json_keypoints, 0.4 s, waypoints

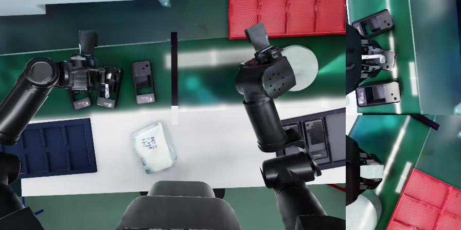R 387 -246 45, 16 8 -98, 43 -90 -1, 41. L 345 277 64, 4 -1 -100, -4 -100 0, 46. Camera 276 -8 861, -9 5 -99, 0 -100 -5
{"right": {"points": [368.7, -255.7, 163.5, 374.4, -218.6, 45.5, 400.4, -273.5, 45.2]}, "left": {"points": [340.6, 277.7, 183.8, 343.9, 244.2, 64.0, 346.6, 309.9, 63.7]}}

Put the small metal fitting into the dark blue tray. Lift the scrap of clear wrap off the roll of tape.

{"right": {"points": [368.5, -256.1, 163.5, 376.7, -223.8, 45.5, 398.1, -268.8, 45.2]}, "left": {"points": [339.7, 277.6, 170.6, 342.6, 243.5, 50.8, 345.4, 310.1, 50.5]}}
